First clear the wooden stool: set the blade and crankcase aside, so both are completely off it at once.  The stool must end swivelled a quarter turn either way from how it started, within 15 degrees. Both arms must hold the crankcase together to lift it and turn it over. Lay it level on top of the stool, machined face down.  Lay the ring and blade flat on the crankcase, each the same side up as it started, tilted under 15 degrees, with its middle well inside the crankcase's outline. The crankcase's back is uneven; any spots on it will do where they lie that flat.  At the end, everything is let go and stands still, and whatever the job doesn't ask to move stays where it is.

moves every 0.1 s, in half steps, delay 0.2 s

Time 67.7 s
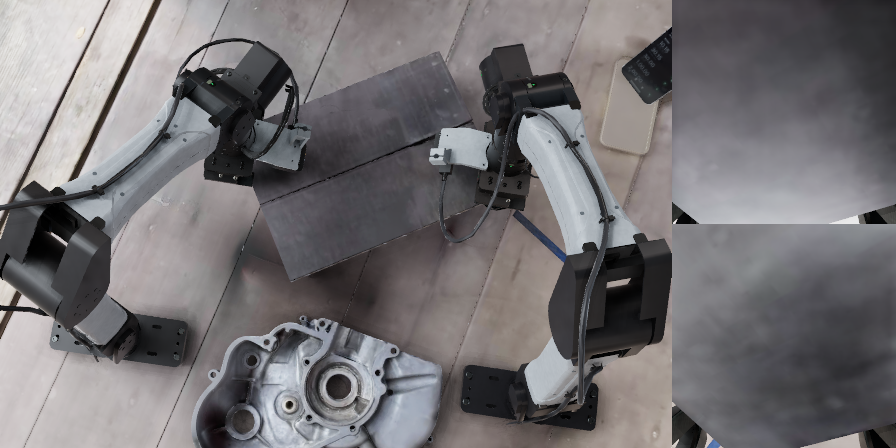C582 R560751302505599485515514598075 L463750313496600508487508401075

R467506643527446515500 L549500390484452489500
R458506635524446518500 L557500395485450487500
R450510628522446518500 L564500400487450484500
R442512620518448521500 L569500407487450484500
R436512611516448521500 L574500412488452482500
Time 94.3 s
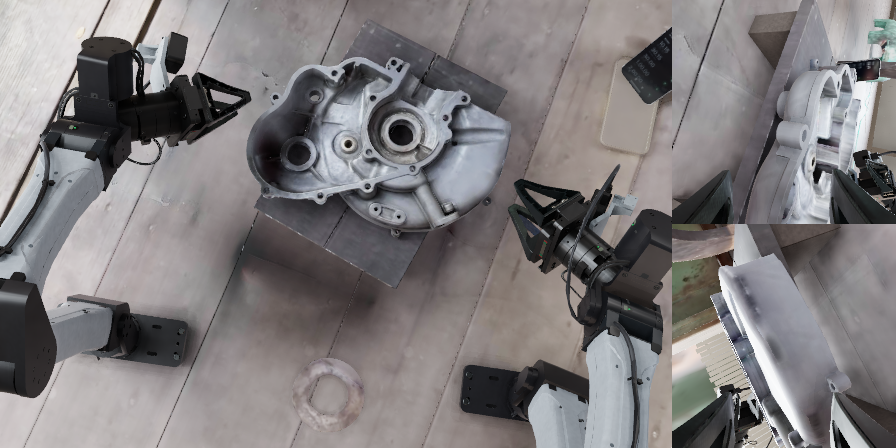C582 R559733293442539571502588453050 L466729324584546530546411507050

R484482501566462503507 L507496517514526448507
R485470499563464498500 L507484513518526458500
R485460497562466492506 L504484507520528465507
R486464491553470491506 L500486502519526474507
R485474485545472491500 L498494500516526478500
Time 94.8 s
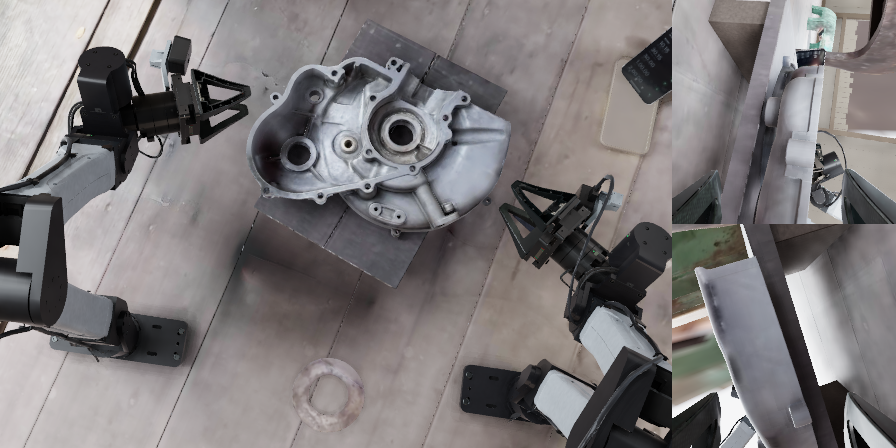C582 R558741295430517570495596472063 L468735326596520522518402509062

R486480482539474492500 L498498498513524481500
R486482482533476493500 L496498501513520485500
R486484482531478492500 L495496503514518487500
R489484484529478492500 L493496505514518489500
R491482485525482493500 L493496507513516491500
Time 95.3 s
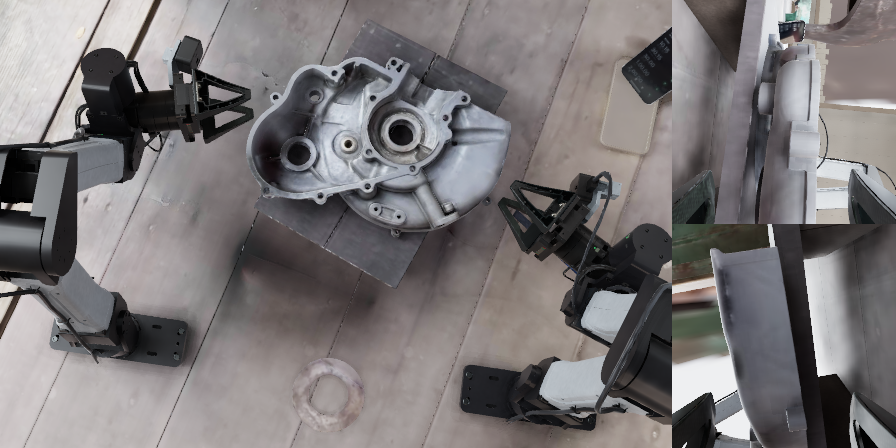C582 R558741295424508564498599486067 L469737325599508511507401507067

R493482487521484494500 L493496505511510494500
R491480485517488495500 L493496505511508496500
R491482485515488495500 L493498505509504496500
R491486485513490495500 L493502505507504496500
R491488485511490496500 L493504507508502498500
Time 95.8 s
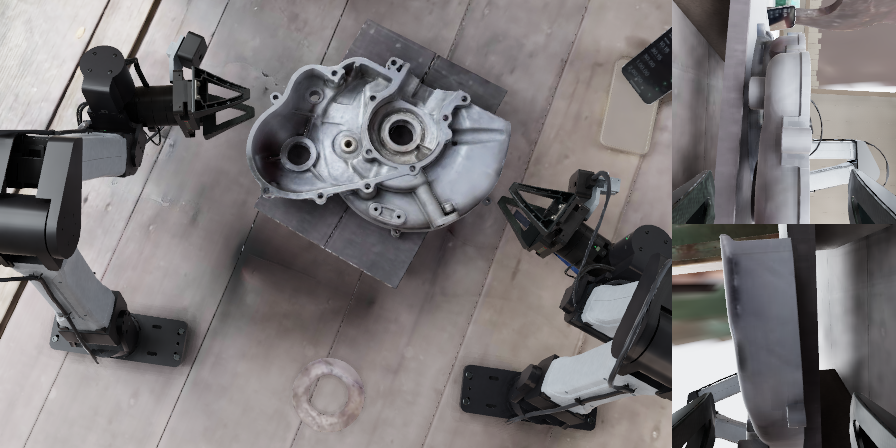C582 R558741295421504561500600493067 L469736325600504505504400504067

R491488485509490496500 L491504506508502498500
R493490485509490496500 L491504506508502498500
R493488487511490496500 L493504505508502498500
R493488487511490496500 L493504505508502498500
R493486487511492496500 L493504505508502498500
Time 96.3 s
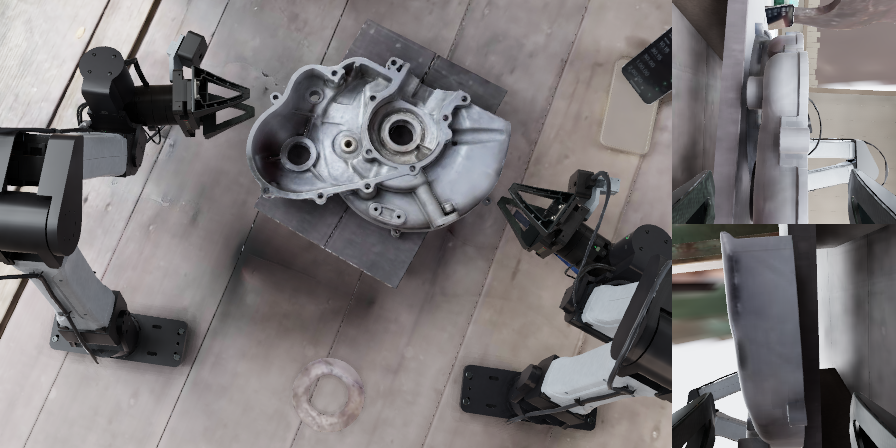C582 R558741295421504561500600493067 L469735326600504505504400504067

R491488487511492496500 L493504505508502498500
R491486487511492496500 L493504505508502498500
R491488487511492496500 L493504505508502498500
R489488488511490496500 L499506504508504498500
R484488489511488496500 L507506503506508499500
R474488493512482498500 L526506499506514499500
R465488497512476498500 L544506495506520499500
R451488502512470498500 L560508492506524499491
R447486500512468498500 L561510490504524499491
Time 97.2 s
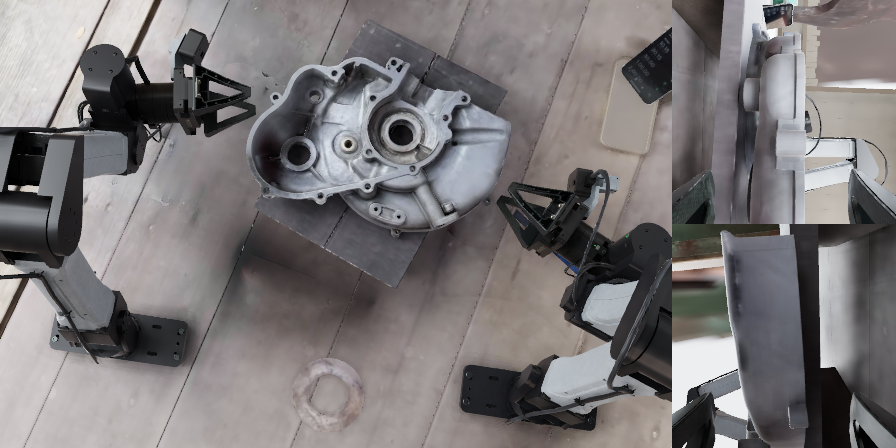C582 R557741296420504559500600493067 L470735326600504503503400503067

R458486496510474498500 L542512496504518499494
R465490491508478498500 L534512497504516497494
R471492489506480499500 L530512498505514497494
R471494489506480499500 L530512498505514497500
R475492489508482498500 L528506496508514498500
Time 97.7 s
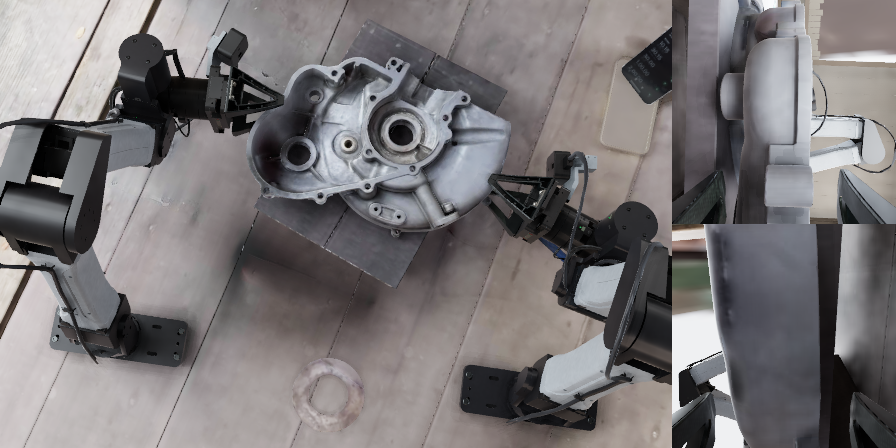C582 R550740298413504549501600495067 L481735324600504491504400503055

R481492485510484498500 L520502500508510498500
R483492485510486498500 L515506501506510499500
R481490485510486498500 L514506499505510497500
R481490485510484498500 L518506498507510496500
R483490487512486498500 L516506497507510496500
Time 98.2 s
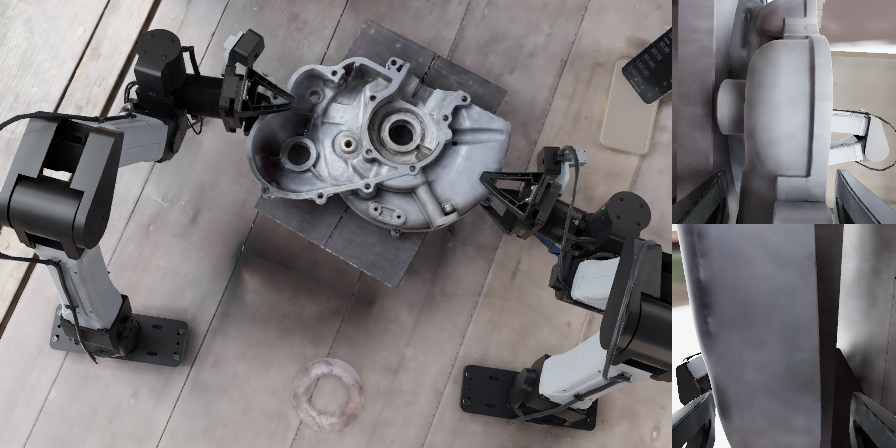C582 R547740298411504546501600493067 L485735323599504486504400504053

R485488487512486498500 L512508498505508497500
R485488485512486500500 L510506500507508496500
R487488486512488500500 L507508503507506496500
R487488486512488500500 L505508503507506496500
R489488486512488498460 L503508504505504497460
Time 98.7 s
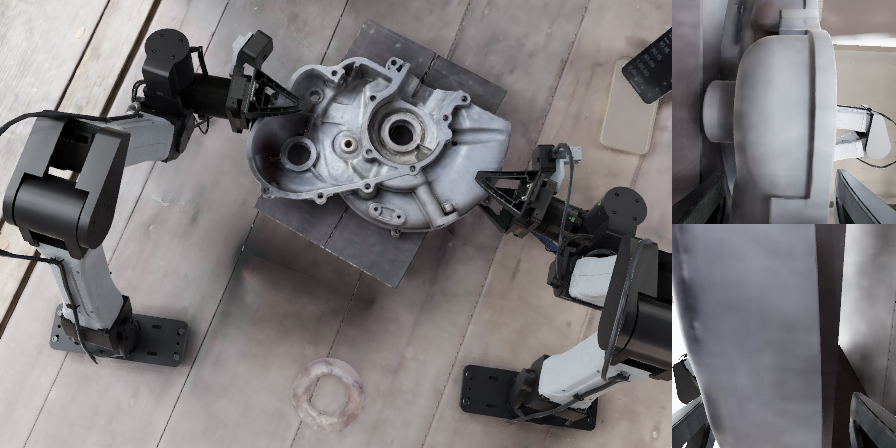C582 R546741299410504544501600493067 L487735322598504483504400503053

R489488484512488498460 L503508504505504497460
R491488484512488498460 L503506504507504496464
R490502482498492502462 L502502502504504497464
R490500480498492502462 L502502502504504497464
R490500480498492502462 L502502502504504497490
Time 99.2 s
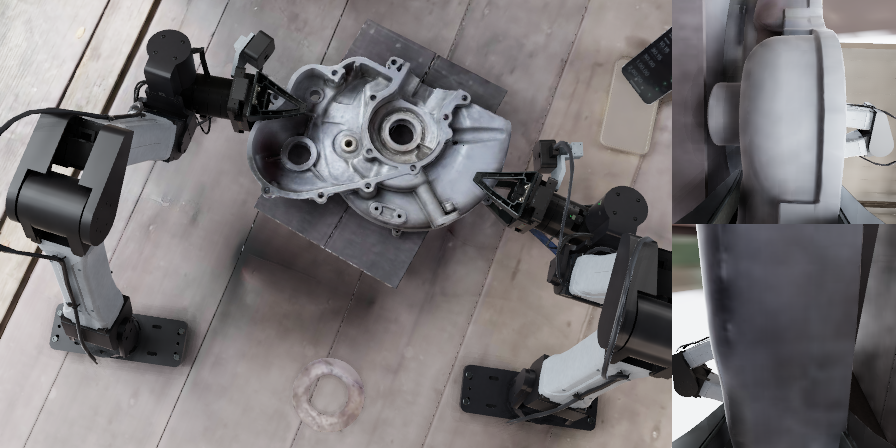C582 R546739299410503543503600499039 L488736322598503483504400502037

R490500480498492502490 L503502504504504497490
R490500480498492502490 L502502502504504497490
R490502480498492502490 L502502502504504497490
R490502480498492502490
R490502480498490502490 L502502502504504497490
R490502480498492502490 L502502502504504497490
R490502480498492502490
R490502480498492502490
R490502480498492502490
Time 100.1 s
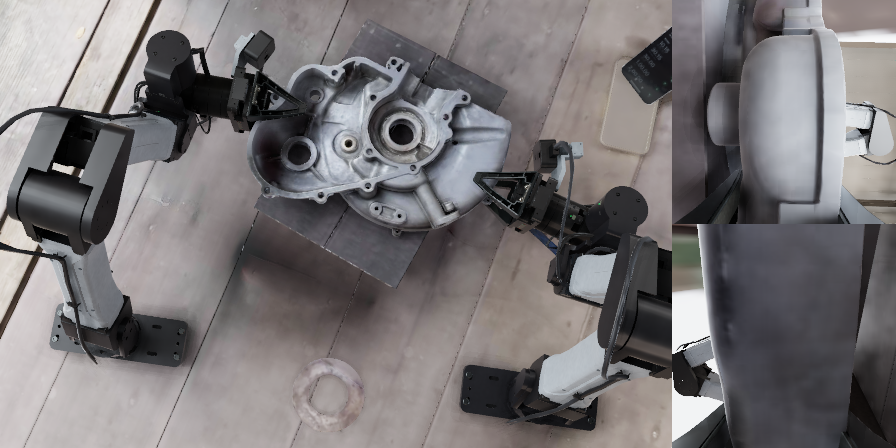C582 R546739299410503543503600499039 L488736322598503482503400501037

R490502480496492503490
R490502480496490503490
R490502480496492503490
R490502480496492503490
R490502480496492503490
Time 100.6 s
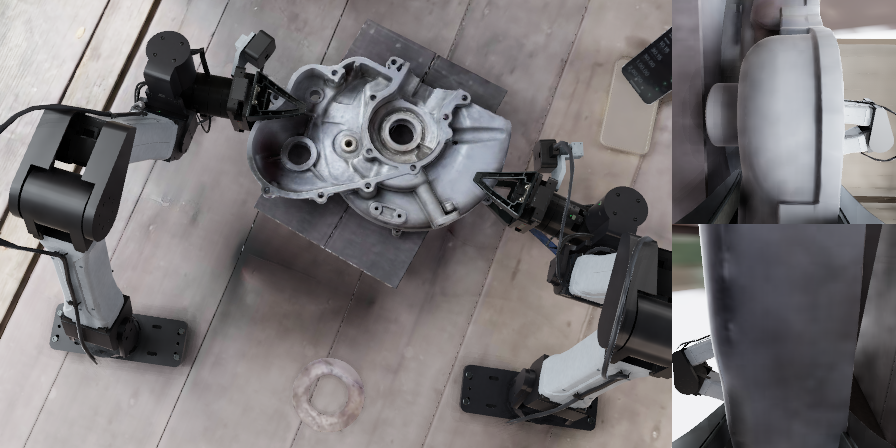C582 R546739299410503543503600500039 L488736322598502481503400500036

R490502480496492503490
R490502480496492503490
R490492480496492503490 L503492504
R490482482496492503490 L503486504
R490456482498492502490 L500462502
R491430484498490502490 L500440502
R489412486513490495490 L500412500516498497490
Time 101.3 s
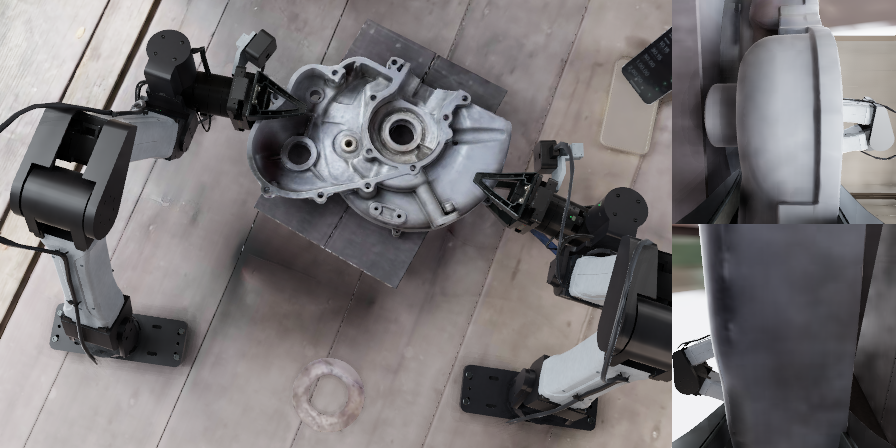C582 R546738299410503543503600499039 L488736322598502480502400500036

R490404490531488490490 L497386496535500493490
R491406498551486482490 L495372497559500488490
R491406504568484474490 L493364497576500483490
R490408502580484470490 L491360496586502479490
R488412500586484469490 L488358492587504478490
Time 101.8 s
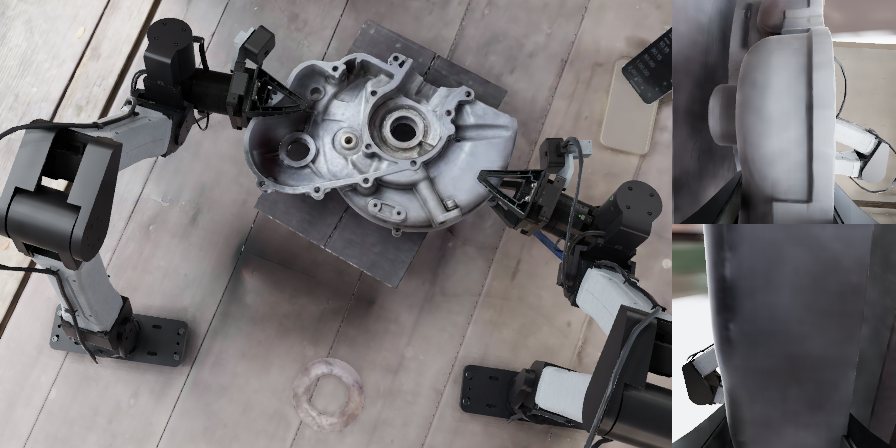C582 R545728298410505543504600497038 L488731322598505482505400501033

R488414500589486468490 L488356490589506478490
R486412503593484465490 L488350490593506477490
R486410503599486464490 L485348489595508477490
R486414503600486462490 L485350485595508475490
R486422501601486464490 L484358479595510475490
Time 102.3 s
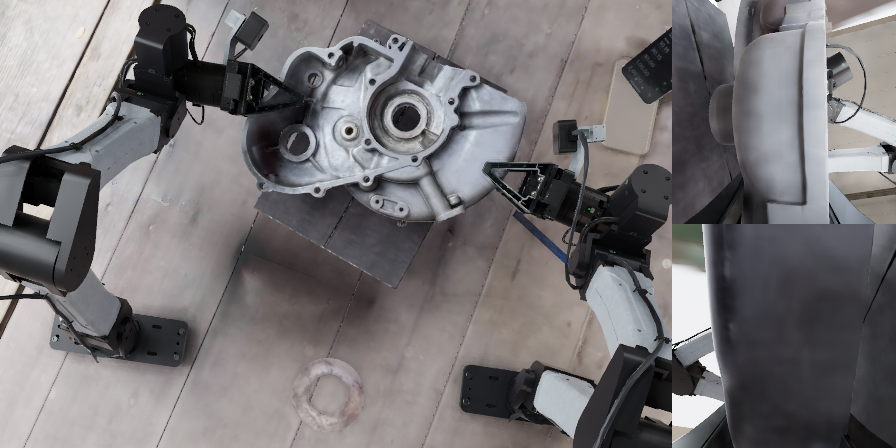C582 R545719299409504541514597521038 L487722323599507485502405470031

R486426503601488464490 L483366475593510475490
R487432505603490463490 L482370473593512475490
R489430506605490463490 L484372469595514475490
R492430510609490462490 L483374467595514475490
R492430512609490462490 L482378463597516475490
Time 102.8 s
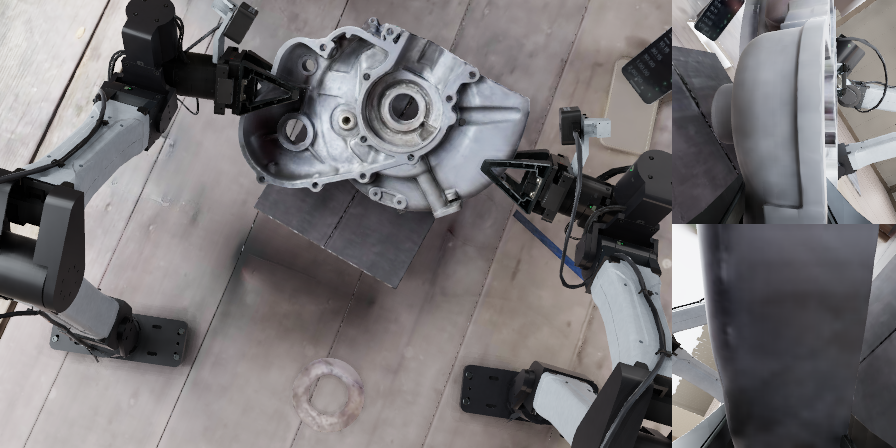C582 R544714300408504538524584549038 L486716324599507489499421438030

R492434512611492462490 L482382459595518475490
R492438512611492462490 L483390454595520475490
R495440513609492464490 L482396453593520477490
R495440517609492464490 L482402451593522477490
R496438519609492464490 L483406446593522477490
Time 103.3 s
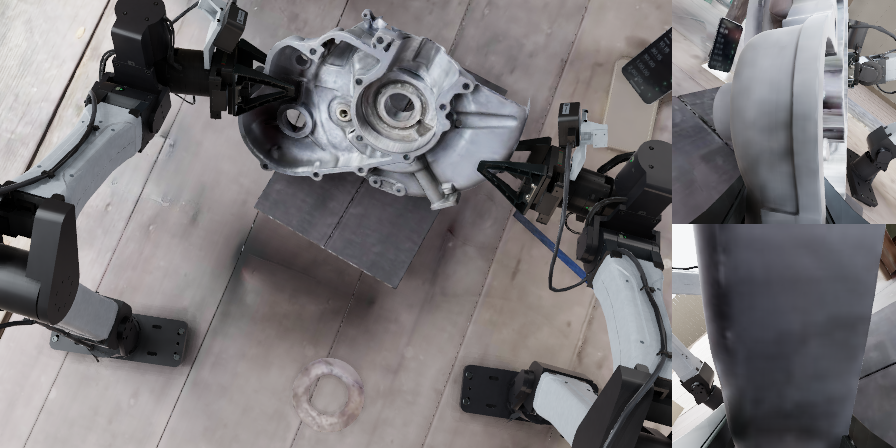C582 R544713301407504536532559574038 L485712325599508493498449414028

R496438519609494464490 L483410444591524478490
R498438519609494466490 L482414442591526478490
R497440517607492466490 L482418438589528478490
R498438519609492466490 L483422436589528478490
R498434519609492466490 L483422434589530476490
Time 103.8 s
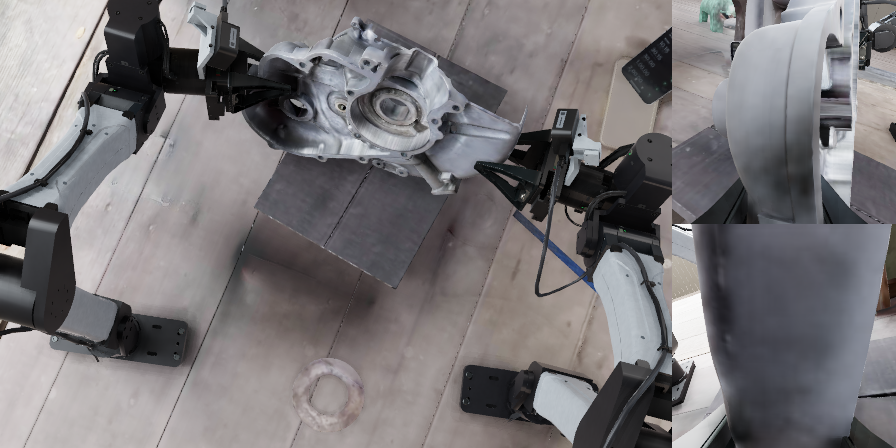C582 R543712303407504535535527590038 L484711327600509497498484401027

R498432519609492466490 L482426430587530477490
R498430519611492466490 L484430430587532477490
R499430516612492467490 L484436428587534478490
R499430516614492467490 L486438427590534480490
R499432516616492467490 L485446425590536480490
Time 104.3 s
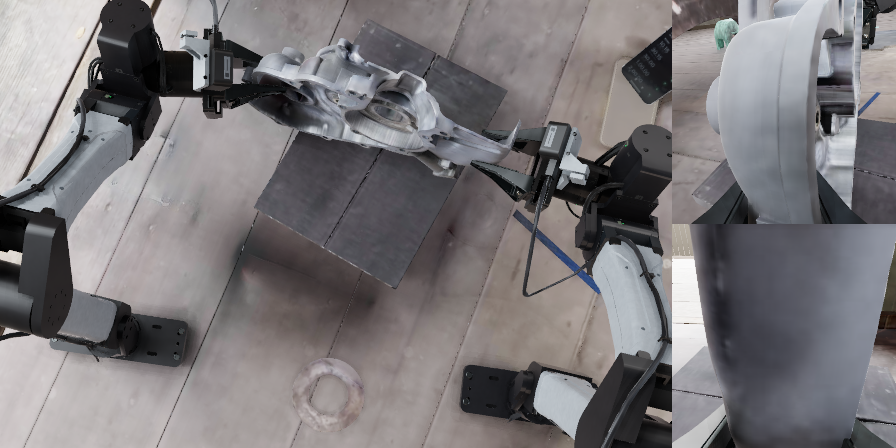C582 R542713305406505534534494594038 L482710327600508501499519402027

R501430516618492466490 L485458425590536482490
R501432516618492468490 L487472425592536482490
R501432514616490469490 L489486425590536482490
R502436512617490471490 L489502425593536484490
R502440510617490471490 L489510427595538485490
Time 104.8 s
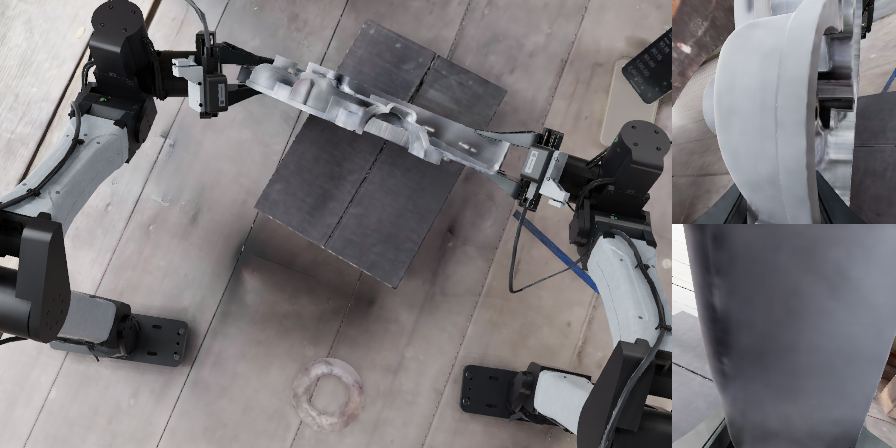C582 R541716306406506533528459587038 L481709328600507503499551414027

R502448508617488471490 L490524431595536485490
R502452508615488471490 L491536434595536485490
R499456504613486473490 L489550437593536487490
R496460503613484473490 L491552443595534487490
R496456501613484475490 L489550447597530487490
